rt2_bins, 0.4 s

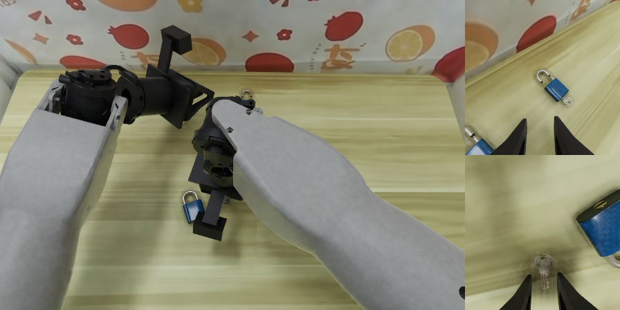R 444 -37 13, 1 1 -100, 24 97 1, 23. L 597 10 82, 50 -63 -59, -66 -72 21, 24. Camera 242 -56 561, 44 2 -90, 3 -100 -1

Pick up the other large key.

0 129 128 125 127 128 128 207 128 128 128 128 128 128 186
